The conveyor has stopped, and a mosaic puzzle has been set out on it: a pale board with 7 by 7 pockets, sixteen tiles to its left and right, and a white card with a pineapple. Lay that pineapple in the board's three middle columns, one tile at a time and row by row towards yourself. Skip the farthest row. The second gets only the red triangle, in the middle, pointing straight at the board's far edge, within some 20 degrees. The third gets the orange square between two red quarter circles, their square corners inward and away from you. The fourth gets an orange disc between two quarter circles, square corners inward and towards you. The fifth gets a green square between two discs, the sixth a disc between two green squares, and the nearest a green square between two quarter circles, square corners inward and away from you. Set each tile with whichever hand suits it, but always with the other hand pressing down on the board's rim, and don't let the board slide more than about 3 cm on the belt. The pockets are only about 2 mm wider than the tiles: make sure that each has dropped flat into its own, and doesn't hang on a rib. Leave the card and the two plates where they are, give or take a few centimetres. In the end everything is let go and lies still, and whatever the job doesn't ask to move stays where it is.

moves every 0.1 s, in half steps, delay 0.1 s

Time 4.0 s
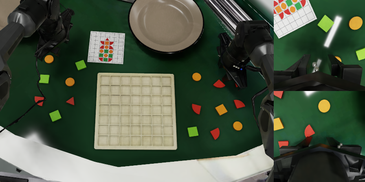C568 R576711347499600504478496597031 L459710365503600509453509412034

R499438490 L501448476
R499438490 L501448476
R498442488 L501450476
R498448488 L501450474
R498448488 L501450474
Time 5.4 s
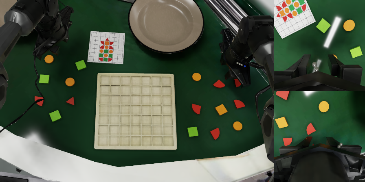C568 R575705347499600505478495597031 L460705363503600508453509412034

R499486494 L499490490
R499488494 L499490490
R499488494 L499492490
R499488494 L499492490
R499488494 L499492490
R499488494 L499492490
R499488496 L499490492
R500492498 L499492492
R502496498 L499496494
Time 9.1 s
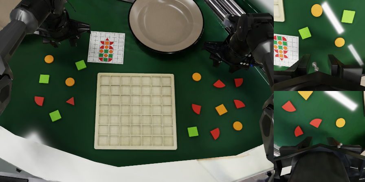C568 R573704347499600503404498529031 L463704363504600507400504497034

R495512523505448495500 L506512513503552506500
R493512523505450495500 L504512514503552506500
R493512523506450497500 L506512513503550506500
R493512523506450497500 L506512513503550506500
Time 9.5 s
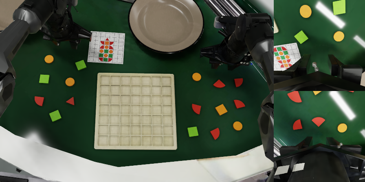C568 R573705348499600502400499502031 L463706364504600506403502525034

R497510521506464497500 L504508514503534506500
R496506519506480499500 L502506512503520504500
R498502518506492501500 L499502510502508502500
R498502516506496501500 L499502508
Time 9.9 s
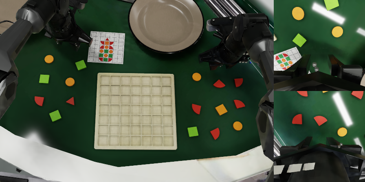C568 R572707349500600502401500484031 L464707364504600505409501541034

R498502516506498501500 L499502508
R498502516 L497502510
R498502514 L497502510
R498502514 L499502508
R498502514 L499502508
R498502514 L497502508
R498502514 L497502508
R498502514 L499502508
R500502512 L497502510
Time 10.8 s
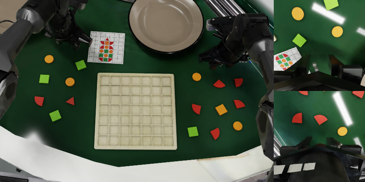C568 R572707350500600503401500484031 L464707364503600505409501541034

R499502508 L497502510
R501500504 L499502508
L499502508
L497502508
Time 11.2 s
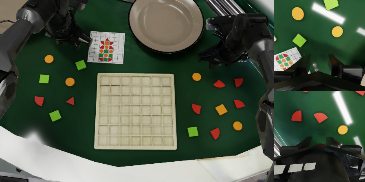C568 R572707351499600504401500483031 L464707364503600505409501541034

R501516506498500500487 L497520510498500502483
R503534508494500501487 L498538512494498503483
R503530506494500501493 L498534512494498503492
R504528501494500499500 L497532510
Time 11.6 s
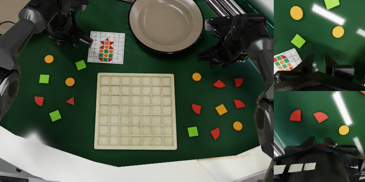C568 R572710351499600503401500483019 L464710365503600503409501541018

R504526501496502499500 L497528508496500501500
R504518501 L497520510
R504518499496502501500 L497520510
R502516500 L497518510500500500500
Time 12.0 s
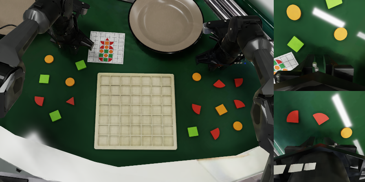C568 R572714351499600500401499483018 L464715365502600499409502541017

R504512499 L499512510
R504512497496502499500 L497514508500500500500
R503512496 L497514506498500500500
R503512494494502499500 L497512506
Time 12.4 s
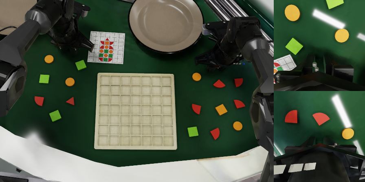C568 R572716352499600499401499483018 L464717364501600498409502541017

R503518490492502499500 L497516504
R502522486492502499500 L494522503496500503500
R504522485492502499500 L494522503
R504522485492502499500 L494520501
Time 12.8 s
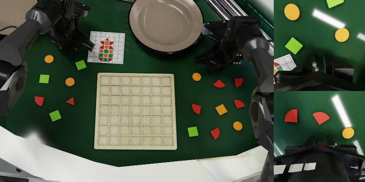C568 R572716352499600499401499483018 L464717364501600498409502541017

R504522485492502499500 L494520503
R504522485492502499500 L494520503
R504522485492502499500 L494520503
R502520486494502499500 L494520503
R502520488494502499500 L494520503
R502520488494500499500 L494518501
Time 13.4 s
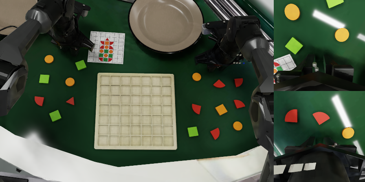C568 R572716352499600499401499483018 L464717364501600497409502541017

R502520488494500501500 L496518499
R502520488494500501500 L496518499
R502520488494502499500 L496518499
R502520488494502499500 L496518499
R502520488494502499500 L496518499
R502520488494500499500 L496518501
R502520488494500499500 L496518501
R502520488494500501500 L496518499
R502520488494502501500 L496518499
R502518488494502499500 L496518499
R502516486494502499500 L496518499
R504522483492502499500 L495522495
R502528482490500499500 L493528493496500503500
R502528482490500499500 L493530493
R502528482490500499500 L493528493
R502528482490502499500 L493528493
R502528482490502499500 L493528493
R502528482492502499500 L493528493
R502528484492500499500 L493528493
R502528482490500499500 L493528493
R502528482490500499500 L493528493
R502528482490502499500 L493528493
R502528482490502499500 L493528493
R502528482492502499500 L493528493
R502528482492500499500 L493528493
R502528482490500499500 L493528493
R502528482490500499500 L493528493
R501514490496500501500 L493528493
R500500500500500500500 L493528493
R500488498502500500500 L493528493
R500474498504500499500 L493528493
R502466498506500499500 L493528493
R500456498508500499500 L493528493
R500452500510500501500 L493528493
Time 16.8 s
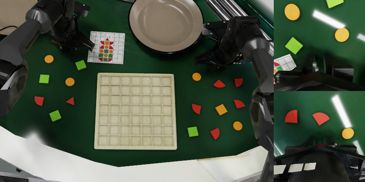C568 R572716351499600499401499483018 L464717364501600497409502541017

R500452500510500501500 L493528493
R500464500508500501500 L493528493
R500472502 L493528493
R500478502 L493528493
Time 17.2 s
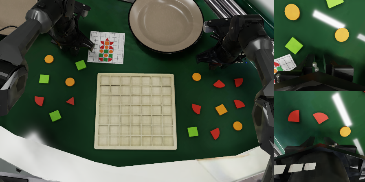C568 R572712351499600501401499483018 L464717364501600497409502541017

R500478502 L493528493
R500478502 L493528493
R501478504 L493528493
R501476504 L493528493
R501482504 L493528493
R500486502 L493528493
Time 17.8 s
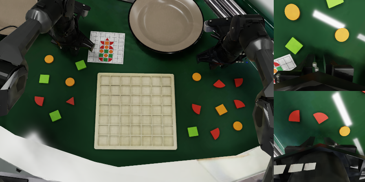C568 R572711351499600502401499483018 L464717364501600497409502541017

R500486502 L493528493
R500486502 L493528493
R501486504 L493528493
R501486504 L493528493
R501486504 L493528493
R501486504 L493528493
R501486504 L493528493
R500488502 L493528493
R502492502 L493528493
L493528493
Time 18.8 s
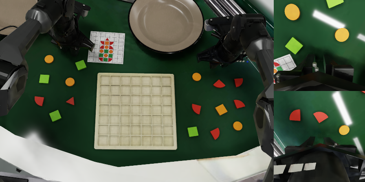C568 R572710351499600503401500483018 L464717364501600497409502541017

L493528493
L493528493
R481498478498504500506 L493528493
R460496457494508503506 L493528493
R444496441493512505500 L493528493
